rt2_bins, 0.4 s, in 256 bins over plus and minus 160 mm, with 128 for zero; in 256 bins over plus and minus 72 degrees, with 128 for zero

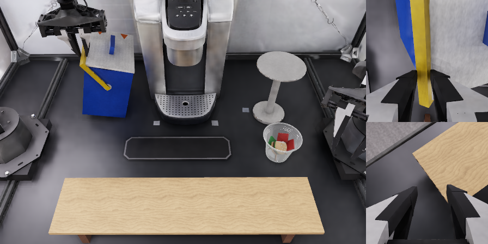R -149 -291 215, -58 39 -71, 57 82 -1, 29. L 156 258 216, -3 -3 -100, 9 -100 3, 13. Camera -497 0 668, 68 1 -74, 0 -100 -1

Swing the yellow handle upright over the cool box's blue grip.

0 128 128 128 128 128 128 130 127 129 128 128 128 128 255
